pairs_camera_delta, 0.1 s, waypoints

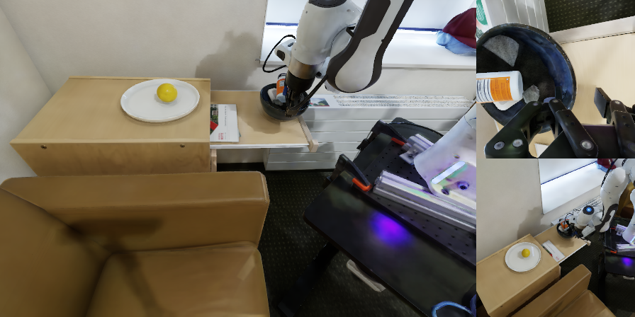R 168 -166 753, -3 44 90, -13 89 -44, 42. Camera 654, 6 -69 -72

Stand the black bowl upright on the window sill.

position x=-5 y=+10 z=+30 rotation rx=+1.2 ry=+0.0 rz=-0.6 grip=+1
